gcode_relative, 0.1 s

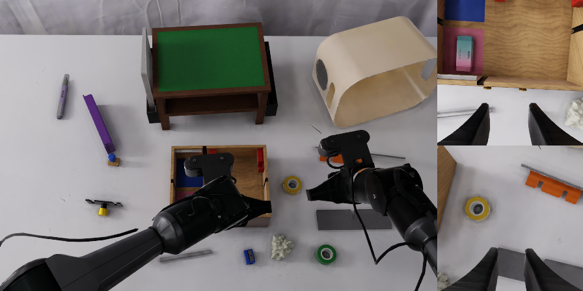R 335 -211 137, 40 11 -91, 24 -97 -1, 22. L 275 7 133, 26 0 -97, 9 -100 3, 32. Camera -9 8 972, 45 1 -89, 2 -100 0

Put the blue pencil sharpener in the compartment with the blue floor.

T1 G91 G1 X0.0 Y0.0 Z0.0 A0.0 B0.0 C0.0 S22.0
T2 G91 G1 X-8.4 Y-11.3 Z-5.6 A0.0 B-0.1 C0.7 S35.3
